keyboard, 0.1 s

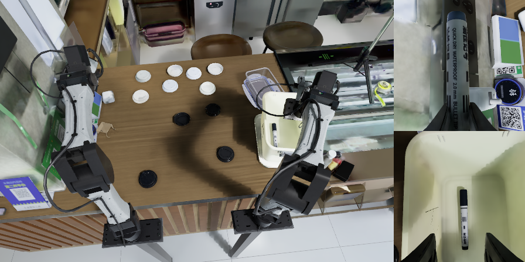R 318 685 529, -2 83 56, 99 10 -11, 42. L -448 600 595, -63 59 50, 72 69 8, 17. Camera 902, -2 83 55, 100 3 0

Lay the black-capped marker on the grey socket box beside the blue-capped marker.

R> r1 L> x15
